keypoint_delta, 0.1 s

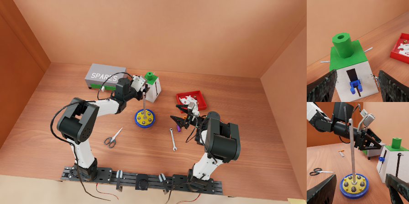R 131 733 430, -89 -1 46, 46 2 89, 69. L -32 746 608, 60 32 73, 72 16 -67, 57. Camera 920, 2 83 55, 100 -2 0

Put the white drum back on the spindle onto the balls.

R501500501497500494500499502 L521498514483457544451482518
